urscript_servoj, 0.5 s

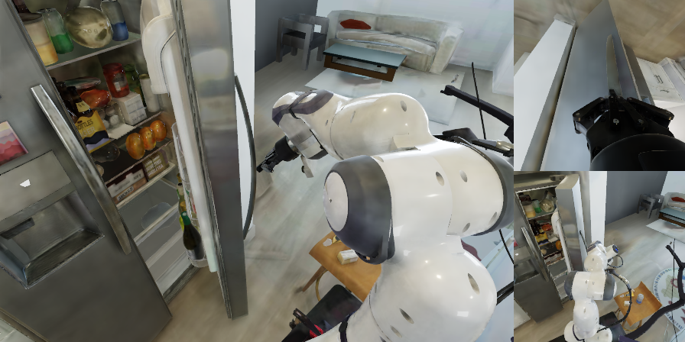R joints -35 2 0 -124 52 132 -101, 553 -258 1144, 56 33 -76, -50 87 0, 0. Camera 33 238 1756, 55 -51 -66, -68 -74 0
servoj([-0.6147, 0.0367, -0.0077, -2.1580, 0.9052, 2.2951, -1.7611])
rq_move(255)

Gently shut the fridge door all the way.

servoj([-0.5097, -0.0602, 0.1101, -2.2861, 0.8616, 2.4903, -1.5315])
